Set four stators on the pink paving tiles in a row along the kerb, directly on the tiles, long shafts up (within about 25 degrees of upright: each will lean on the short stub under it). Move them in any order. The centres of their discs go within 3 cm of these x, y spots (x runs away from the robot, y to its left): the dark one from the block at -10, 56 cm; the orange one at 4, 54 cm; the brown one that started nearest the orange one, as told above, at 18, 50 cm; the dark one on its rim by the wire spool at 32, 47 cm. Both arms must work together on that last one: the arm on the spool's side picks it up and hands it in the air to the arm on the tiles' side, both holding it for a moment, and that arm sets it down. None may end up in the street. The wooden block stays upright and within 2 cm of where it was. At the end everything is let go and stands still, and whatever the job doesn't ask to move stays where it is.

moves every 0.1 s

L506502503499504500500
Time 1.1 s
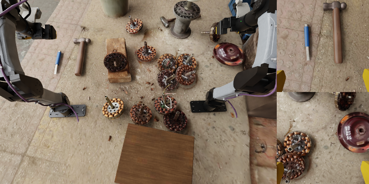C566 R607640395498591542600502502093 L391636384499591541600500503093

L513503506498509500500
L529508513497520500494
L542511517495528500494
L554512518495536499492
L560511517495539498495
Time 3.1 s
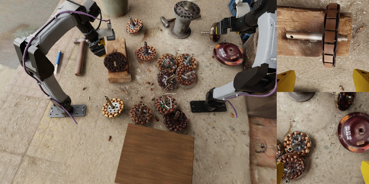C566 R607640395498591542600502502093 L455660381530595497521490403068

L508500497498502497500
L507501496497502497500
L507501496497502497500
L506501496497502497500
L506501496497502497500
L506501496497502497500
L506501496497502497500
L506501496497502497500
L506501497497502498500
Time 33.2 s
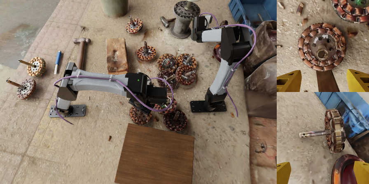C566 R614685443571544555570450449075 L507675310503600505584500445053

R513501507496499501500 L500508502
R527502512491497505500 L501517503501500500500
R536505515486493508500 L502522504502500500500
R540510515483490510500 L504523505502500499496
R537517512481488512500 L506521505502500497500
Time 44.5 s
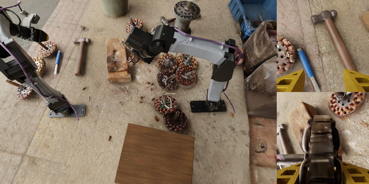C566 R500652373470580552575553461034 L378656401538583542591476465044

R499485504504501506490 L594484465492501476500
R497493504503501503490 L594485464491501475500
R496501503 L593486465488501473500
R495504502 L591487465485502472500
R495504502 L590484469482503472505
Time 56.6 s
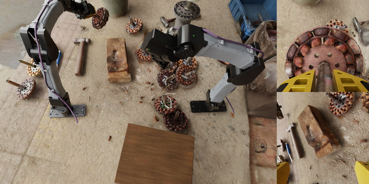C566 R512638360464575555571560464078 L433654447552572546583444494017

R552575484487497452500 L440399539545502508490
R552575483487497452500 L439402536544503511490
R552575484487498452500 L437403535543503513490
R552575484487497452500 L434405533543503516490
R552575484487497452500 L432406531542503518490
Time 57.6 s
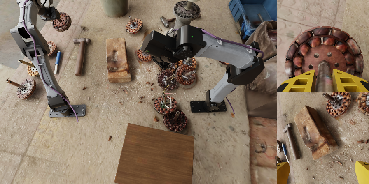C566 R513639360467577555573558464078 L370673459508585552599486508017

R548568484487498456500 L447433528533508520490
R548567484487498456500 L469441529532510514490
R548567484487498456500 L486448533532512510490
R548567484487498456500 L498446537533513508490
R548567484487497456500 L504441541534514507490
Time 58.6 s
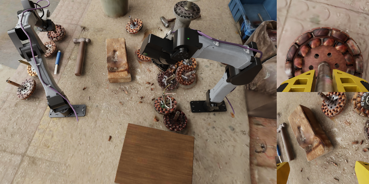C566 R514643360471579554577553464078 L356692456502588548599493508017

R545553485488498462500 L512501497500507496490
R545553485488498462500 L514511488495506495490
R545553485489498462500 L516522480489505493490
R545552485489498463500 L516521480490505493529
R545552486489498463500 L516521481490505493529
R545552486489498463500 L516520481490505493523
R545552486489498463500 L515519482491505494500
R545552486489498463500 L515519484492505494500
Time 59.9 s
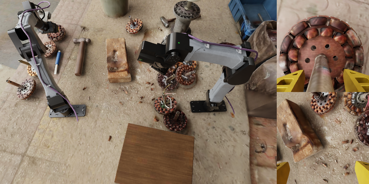C566 R515651358479584550582543462078 L358694452505590542599491508044

R543521491494499475500 L517442444496505495500
R543521491494499475500 L514422442500504497500
R543521491494499475500 L514419440502504499500
R543521491494499475500 L516429440501504499500
R543521491494499475500 L519450443498504498500
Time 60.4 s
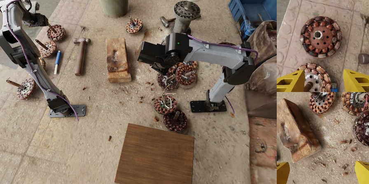C566 R516652358481585549583541462078 L359664437500587549600496508044

R541518492494499476500 L519466447496504497500
R537513494496500479500 L517482455495504496500
R532509495497500482500 L515490461494504496500
R530508496498500483500 L513497470494504496500
R529508497498500483500 L512501475495504496500
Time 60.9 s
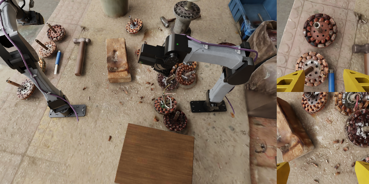C566 R518654357485587547585535462078 L361655428499587550600497508044

R528507497498500484500 L511503478495504496500
R528507497498500484500 L511502480496503496500
R528507497498500484500 L510500481496503496500
R528507497498500484500 L510500481496503496500
R528507497498500484500 L510499481497503496500
R528507497498500484500 L510499481497503496500
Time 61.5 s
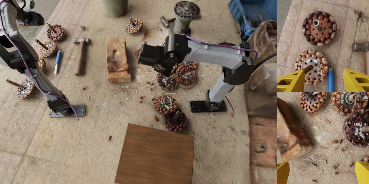C566 R519655356487588546586533461078 L361656428499587549600497507044

R526506498498500485500 L510499481497503496500
R524504498499500487500 L510499482497503496500
R520502498499500490500 L510499482497503496500
R518501499499500491500 L510499482497503496500
R518501499500500492500 L510499482497503496500
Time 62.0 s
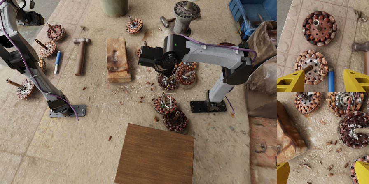C566 R521656356491589545588529461078 L361656427499588548600497508044

R517501499500500492500 L510499482497503496500
R517501499500500492500 L509499484497503497500
R517500499500500492500 L509499490498503497500
R517500499500500492500 L507501495499503497500
R517500499500500492500 L506503498499503497500
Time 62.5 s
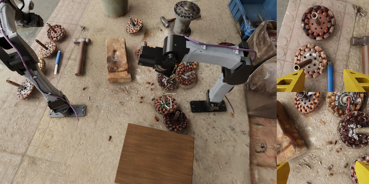C566 R521656356491589545588528461078 L362655423500589546600497507044

R517500499500500492500 L506503499499502497500
R517500499500500492500 L505503499500502497500
R516500499500500493500 L505503500500502497500
R513500500500500494500 L505502500500502497500
R509499500500500496500 L504501500500502498500
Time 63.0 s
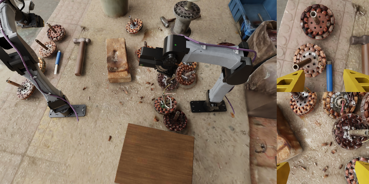C566 R524656356495589545589524461078 L362655423500589546600496506044

R507499500 L504501500500502498500
R506499500 L504501501
R505499500 L504501501500502498500
R505499500 L504501501
R505499500 L504501501
R505499500 L504501501
R504499500 L504501501
R504499501 L504501501
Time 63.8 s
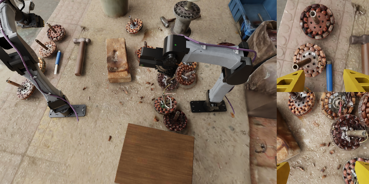C566 R525656356497589545589523461078 L362655423501589546600496506044

R503499501 L504501501
R502499501 L503501501
R502499501 L503501501
R502499501 L502501501
R502499501
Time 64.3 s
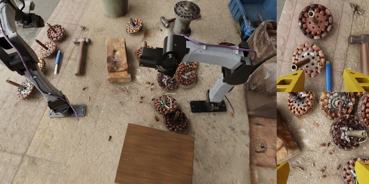C566 R525657356497590544589522461078 L363655423502589546600495505044

R502499501
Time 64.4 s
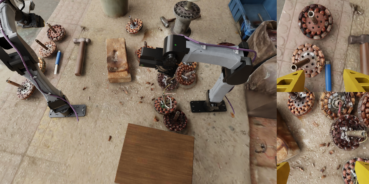C566 R525657356497590544589522461078 L363655423502589546600495505044

done
